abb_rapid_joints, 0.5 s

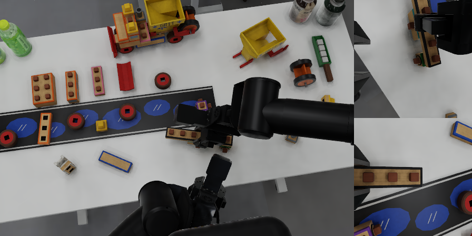R joints -69 -34 98 -98 -59 52 8, 414 -58 58, 10 33 -94, 96 -29 0, 31. L joints -8 17 -52 -117 75 63 69, 268 -60 79, 42 -26 -87, -52 -85 1, 41. Camera 140 51 1113, 30 -5 -95, -16 -99 0
T_ROB_R: MoveAbsJ [-68.7,-34.0,97.8,-97.7,-59.0,52.5,8.5], vmax, fine, tool0;
T_ROB_R: g_MoveTo 31.3;
T_ROB_L: MoveAbsJ [-8.2,17.4,-51.7,-117.5,74.8,63.1,68.7], vmax, fine, tool0;
T_ROB_L: g_MoveTo 40.9;

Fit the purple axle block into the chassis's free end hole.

T_ROB_R: MoveAbsJ [-68.2,-33.5,98.1,-96.7,-58.5,51.8,8.7], vmax, fine, tool0;
T_ROB_R: g_MoveTo 0.6;
T_ROB_L: g_MoveTo 41.0;
